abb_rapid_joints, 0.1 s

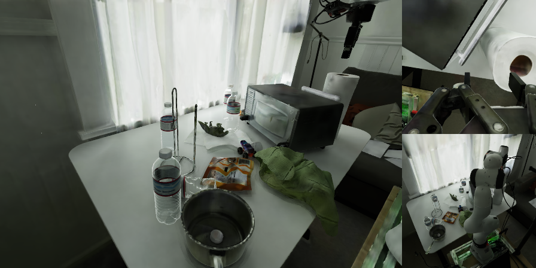R joints -19 9 -33 -100 6 107 115, 386 -456 363, -2 4 -100, 21 -98 -4, 56. Camera 105 493 419, 69 -57 -45, -63 -78 3
MoveAbsJ [-18.9,8.8,-33.5,-100.5,5.7,106.6,114.9], vmax, fine, tool0;
g_MoveTo 56.3;

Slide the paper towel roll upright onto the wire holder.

MoveAbsJ [-20.2,11.4,-33.9,-98.0,6.9,107.9,113.6], vmax, fine, tool0;
g_MoveTo 56.4;
